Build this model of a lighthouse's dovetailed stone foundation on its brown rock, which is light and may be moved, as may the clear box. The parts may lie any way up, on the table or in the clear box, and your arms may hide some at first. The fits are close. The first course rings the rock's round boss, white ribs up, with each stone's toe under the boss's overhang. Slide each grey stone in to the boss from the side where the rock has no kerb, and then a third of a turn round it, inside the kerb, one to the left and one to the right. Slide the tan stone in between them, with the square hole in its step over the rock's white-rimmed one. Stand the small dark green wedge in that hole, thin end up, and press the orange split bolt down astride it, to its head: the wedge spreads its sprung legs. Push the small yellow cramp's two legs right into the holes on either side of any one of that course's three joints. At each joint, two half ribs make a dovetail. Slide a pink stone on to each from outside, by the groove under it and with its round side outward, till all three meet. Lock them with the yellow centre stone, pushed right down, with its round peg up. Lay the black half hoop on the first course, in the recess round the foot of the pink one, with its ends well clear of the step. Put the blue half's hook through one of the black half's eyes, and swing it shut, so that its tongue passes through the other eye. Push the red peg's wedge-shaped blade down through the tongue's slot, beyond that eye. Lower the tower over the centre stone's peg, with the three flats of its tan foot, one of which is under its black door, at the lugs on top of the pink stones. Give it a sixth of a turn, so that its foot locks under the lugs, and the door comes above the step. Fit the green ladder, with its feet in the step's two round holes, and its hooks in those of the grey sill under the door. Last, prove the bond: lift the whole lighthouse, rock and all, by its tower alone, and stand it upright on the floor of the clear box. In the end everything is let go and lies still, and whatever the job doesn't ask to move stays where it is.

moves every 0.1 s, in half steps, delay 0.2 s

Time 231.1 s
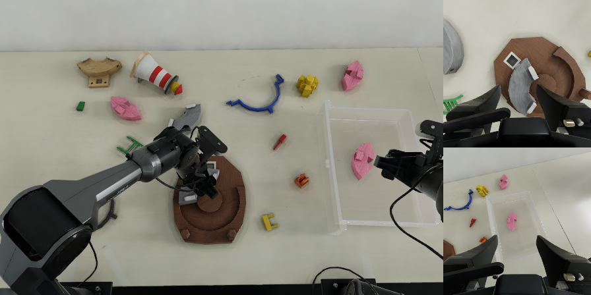C565 R593652313512584554596503474075 L488697319511599506566498425067

L492518491493500505500
L492518491496500505500
L491516492496500505467
L491514492496500505467
L492514494496500505481
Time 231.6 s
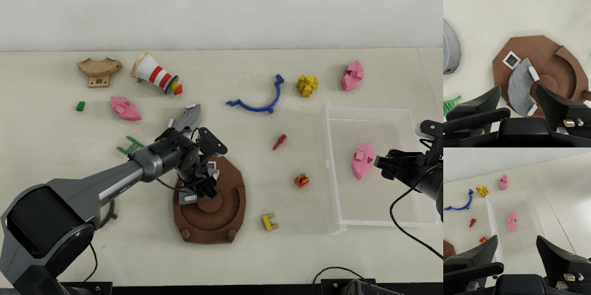C565 R593652313512584554596503474075 L487698319510599506566498424054

L492514494495496503490
L491514495495496503490
L492512494495496503490
L494512492496496502490
L494512492496496502490
L494512492496496502490
L494514492495496503492
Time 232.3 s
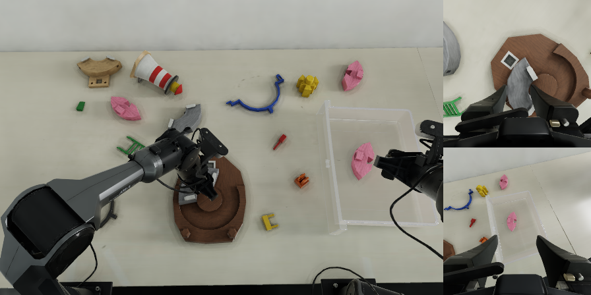C565 R593653313512584554596503474075 L488698319510599506564498423043

L492514494496498505500
L492512494
L492512494
L492512494
L491512495
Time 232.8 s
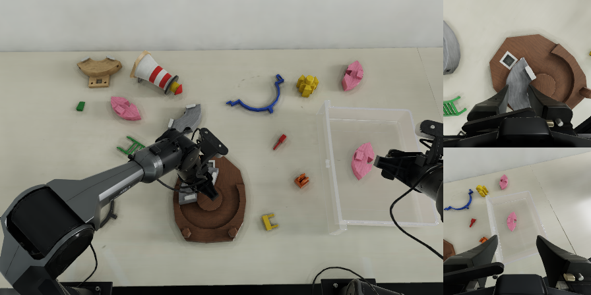C565 R593653313512584554596503474075 L488698319511599506565498424035

L492512494
L492512494
L494512495
L492512494
L492512494
L494512495
L492512494497500503533
L492512494497500503533
L490512497497500503520
L493504502
L505482512505502497500
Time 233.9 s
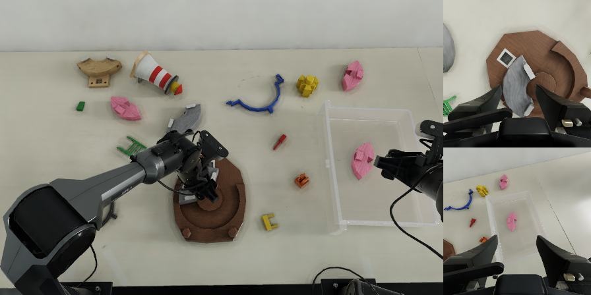C565 R593653313512584554596503474075 L486702316508600502566496425067

L507482511505502497500
L507484511
L505484510
L506486508
L508486506
L507490504
L504494501
